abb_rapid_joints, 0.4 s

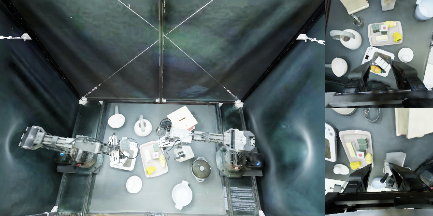R joints -10 10 1 1 77 63, 57 -64 149, -1 1 -100, 31 -95 -1, 50. L joints -6 -34 44 13 54 -24, 13 201 182, 13 -46 -88, -97 -23 -2, 50. Camera -219 -10 1237, 44 0 -90, 2 -100 1
T_ROB_R: MoveAbsJ [-10.1,10.0,1.3,1.3,77.2,62.5], vmax, fine, tool0;
T_ROB_R: g_MoveTo 50.1;
T_ROB_L: MoveAbsJ [-6.2,-34.2,43.8,12.6,53.6,-24.3], vmax, fine, tool0;
T_ROB_L: g_MoveTo 50.4;

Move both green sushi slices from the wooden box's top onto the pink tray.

Stop;
